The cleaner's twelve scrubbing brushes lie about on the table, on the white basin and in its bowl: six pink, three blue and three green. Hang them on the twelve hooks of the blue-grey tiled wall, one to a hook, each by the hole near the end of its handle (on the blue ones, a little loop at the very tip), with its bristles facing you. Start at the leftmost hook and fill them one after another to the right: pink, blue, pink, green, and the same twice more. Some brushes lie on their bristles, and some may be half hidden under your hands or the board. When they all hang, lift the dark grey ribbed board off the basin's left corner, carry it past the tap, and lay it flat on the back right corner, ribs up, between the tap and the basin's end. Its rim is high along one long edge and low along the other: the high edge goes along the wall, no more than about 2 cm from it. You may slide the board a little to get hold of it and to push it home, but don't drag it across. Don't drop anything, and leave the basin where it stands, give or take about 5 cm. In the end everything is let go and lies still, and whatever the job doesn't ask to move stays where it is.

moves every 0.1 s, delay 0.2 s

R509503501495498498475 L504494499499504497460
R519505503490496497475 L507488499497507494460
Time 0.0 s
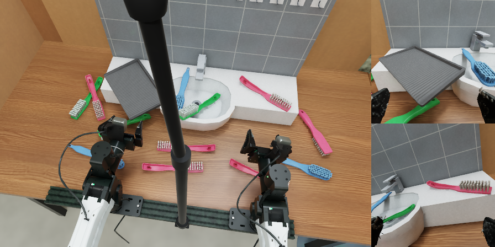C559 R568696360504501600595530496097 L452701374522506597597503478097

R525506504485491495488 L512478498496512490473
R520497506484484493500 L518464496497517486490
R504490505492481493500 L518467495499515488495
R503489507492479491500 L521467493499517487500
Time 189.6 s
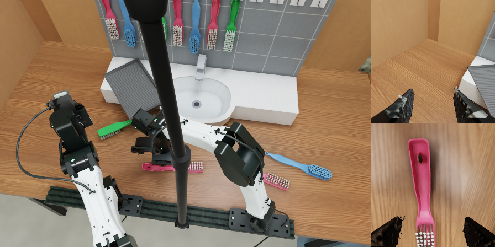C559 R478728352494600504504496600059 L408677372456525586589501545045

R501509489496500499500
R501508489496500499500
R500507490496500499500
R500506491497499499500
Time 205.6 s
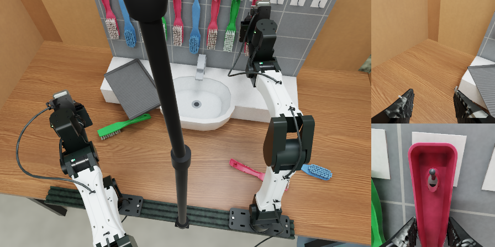C559 R560645445507500600600494493026 L408677372456525586589501545045

R500500500499501500518
R500501500499501500510
R501504500
R501505500
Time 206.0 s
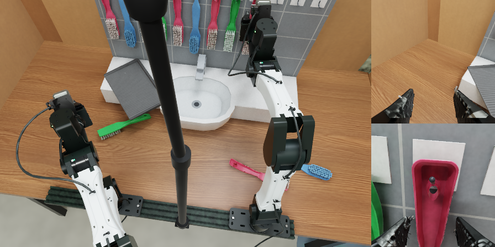C559 R560644445506499600600494494043 L408677372456525586589501545045

R500504500
R500503500
R500502500
hold
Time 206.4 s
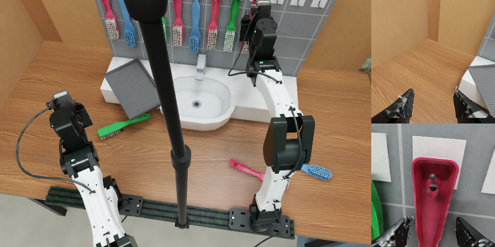C559 R560644445506500600600494494043 L408677372456525586589501545045

hold
hold
hold
hold
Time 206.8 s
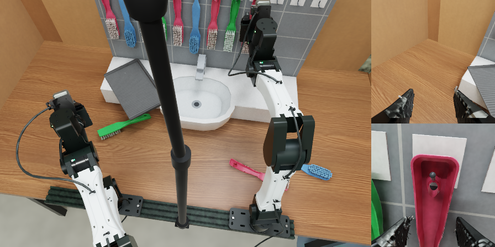C559 R560645446507501600600493494043 L408677372456525586589501545045

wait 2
R498501486
R496502471
R497501471
R498494464500497498518
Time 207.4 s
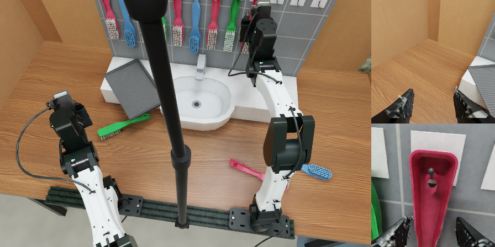C559 R560647445507502600600493493043 L408677372456525586589501545045

R499495458498494496518
R500503454495492495509
R502511457492489494500
R507519462489488493500
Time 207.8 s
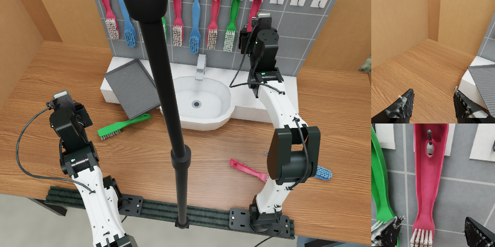C559 R561651435507508599599491494061 L408677372456525586589501545045

R505519469490488493500
R503520470490486493500
R502521468489485492500
R501517469491486493500
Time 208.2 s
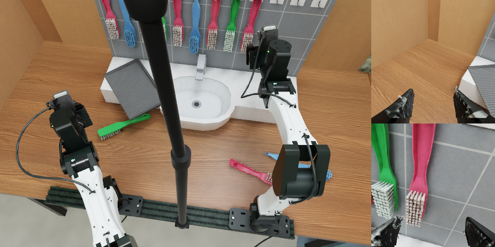C559 R565658425501522598599484503062 L408677372456525586589501545045

R500516469492485493500
R501520467490484492500
R501519470491486493500
R501519470491485493500
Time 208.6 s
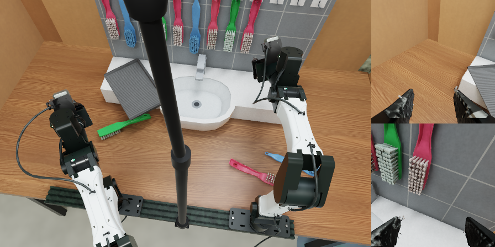C559 R569667417494537592597479515062 L408677372456525586589501545045

R501521468490484492500
R501518471492486493500
R501517471493485493500
R502520468491485493500
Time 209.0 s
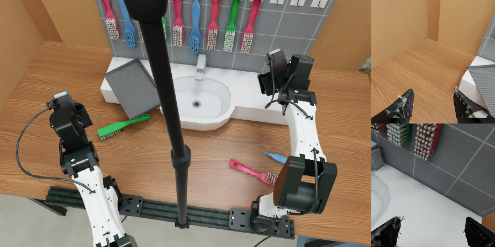C559 R573677409488553584593476528062 L408677372456525586589501545045

R502518471492486493500
R502518472493485493500
R503520471492484492500
R503518474493486493500
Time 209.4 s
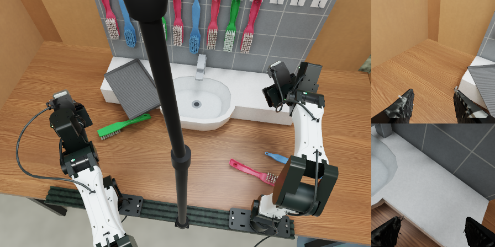C559 R576686400484566574588475541062 L408677372456525586589501545045

R504520475492485493500
R505525473490485493500
R505523477491486494500
R507524478491486494500
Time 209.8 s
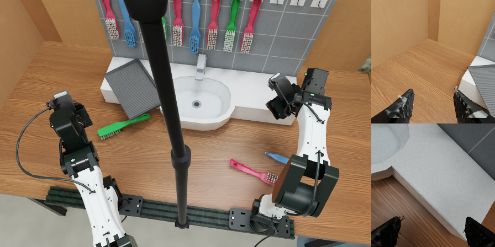C559 R579694391482577562581476554062 L408677372456525586589501545045

R508527475490486493500
R509524478491488493500
R510527476489488492500
R510532472487487492500
